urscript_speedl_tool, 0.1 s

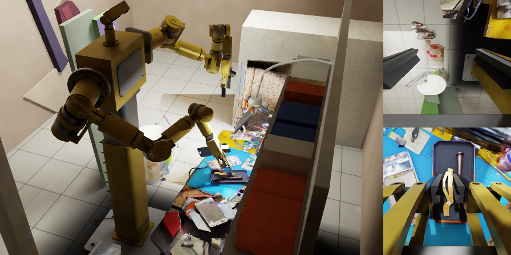R 176 1252 1470, 43 90 1, 0 0 -100, 18. L 196 1142 2015, 3 100 -1, -32 0 -95, 91. Camera 1290, 0 56 83, 100 0 0

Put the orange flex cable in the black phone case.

speedl(in_tool([-0.001, -0.007, -0.001, 0.00, -0.02, 0.00]), a=5) # right
rq_move(216) # right
speedl(in_tool([0.000, 0.000, 0.000, 0.00, 0.00, 0.00]), a=5) # left
rq_move(0) # left
